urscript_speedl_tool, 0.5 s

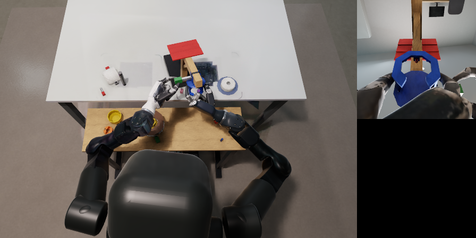R 72 833 479, -23 -19 95, -97 -2 -23, 57, tips 0 78 171, 6 150 175, -6 102 117, -26 105 118, -44 107 116. L 2 790 474, 87 -32 37, -25 35 90, 23, tips -6 82 181, -5 130 184, 9 98 122, 27 101 123, 45 104 119. Camera 1085, 0 93 37, 100 0 0

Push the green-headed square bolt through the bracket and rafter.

speedl(in_tool([0.000, 0.000, 0.000, 0.00, 0.00, 0.00]), a=5) # right
rq_move(223) # right
set_thumb([0.000, 0.000, 0.000]) # right
set_index([0.000, 0.000, 0.000]) # right
set_middle([0.000, 0.000, 0.000]) # right
set_ring([0.000, 0.000, 0.000]) # right
set_little([0.000, 0.000, 0.000]) # right
speedl(in_tool([-0.002, 0.000, -0.001, 0.04, 0.10, 0.01]), a=5) # left
rq_move(172) # left
set_thumb([0.000, 0.000, 0.000]) # left
set_index([0.000, 0.000, 0.000]) # left
set_middle([0.000, 0.000, 0.000]) # left
set_ring([0.000, 0.000, 0.000]) # left
set_little([0.000, 0.000, 0.000]) # left
